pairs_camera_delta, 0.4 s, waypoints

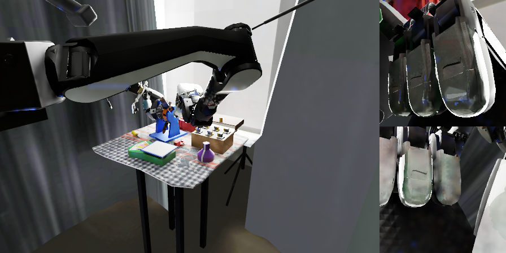R -53 -67 879, -87 18 47, -11 85 -52, 27, tips 52 99 65, 58 50 72, 21 78 1, 33 77 -15, 45 76 -30. L -157 -42 1052, 48 76 -43, 71 -4 70, 15, tips 30 -100 66, 31 -62 74, 12 -85 1, 27 -83 -11, 43 -81 -24. Camera 416, 0 -93 -37

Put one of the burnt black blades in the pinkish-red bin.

R: position x=-26 y=-28 z=+39 rotation rx=+5.5 ry=+5.0 rz=+34.0 grip=+5 thumb thumb_x=+0 thumb_y=-1 thumb_z=+0 index index_x=+0 index_y=+0 index_z=+0 | L: position x=+0 y=-2 z=+1 rotation rx=+0.1 ry=-0.5 rz=-0.2 grip=-15 thumb thumb_x=+0 thumb_y=+0 thumb_z=+0
